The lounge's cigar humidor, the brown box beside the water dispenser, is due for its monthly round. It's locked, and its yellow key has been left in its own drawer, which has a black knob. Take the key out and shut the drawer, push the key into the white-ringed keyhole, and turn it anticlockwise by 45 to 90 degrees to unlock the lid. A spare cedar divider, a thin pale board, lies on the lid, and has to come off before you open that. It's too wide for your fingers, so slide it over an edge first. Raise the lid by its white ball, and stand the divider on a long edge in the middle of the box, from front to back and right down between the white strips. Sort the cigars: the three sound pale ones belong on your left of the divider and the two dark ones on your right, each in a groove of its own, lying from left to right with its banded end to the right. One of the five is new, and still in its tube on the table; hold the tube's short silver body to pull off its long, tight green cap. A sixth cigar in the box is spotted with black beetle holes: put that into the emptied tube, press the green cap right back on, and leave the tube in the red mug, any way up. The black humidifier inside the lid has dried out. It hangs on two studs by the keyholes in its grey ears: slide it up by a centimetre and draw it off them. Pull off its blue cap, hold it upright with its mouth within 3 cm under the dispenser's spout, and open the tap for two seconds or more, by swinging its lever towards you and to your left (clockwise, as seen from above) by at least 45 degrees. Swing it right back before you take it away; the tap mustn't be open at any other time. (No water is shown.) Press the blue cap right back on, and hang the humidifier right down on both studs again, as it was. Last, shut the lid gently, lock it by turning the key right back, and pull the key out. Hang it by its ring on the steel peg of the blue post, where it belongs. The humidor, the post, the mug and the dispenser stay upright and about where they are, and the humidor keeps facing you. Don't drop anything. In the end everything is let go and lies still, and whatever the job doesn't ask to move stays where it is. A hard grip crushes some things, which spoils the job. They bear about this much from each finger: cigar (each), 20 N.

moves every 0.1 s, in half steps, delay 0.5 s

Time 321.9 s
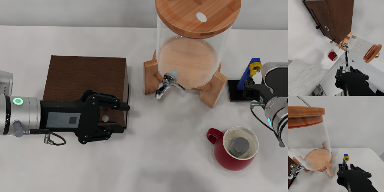C564 R564658337503565576600500496026e599610236 L492633306586548518525430567037e413610243

hold
hold
hold
hold
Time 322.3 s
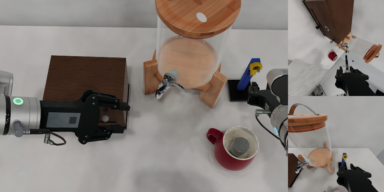C564 R564656334503565576600499496026e599609234 L492633306586548518525430567037e413610243

hold
hold
hold
hold
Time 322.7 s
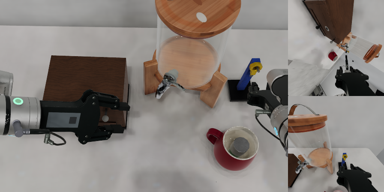C564 R564656334503565576600499496026e599610233 L492633306586548518525430567037e413610243

hold
hold
hold
hold
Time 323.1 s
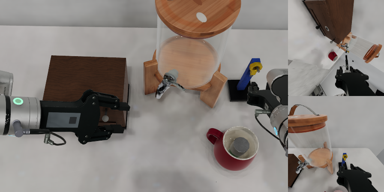C564 R564656334503565576600499496026e599610233 L492633306586548518525430567037e413610243

done
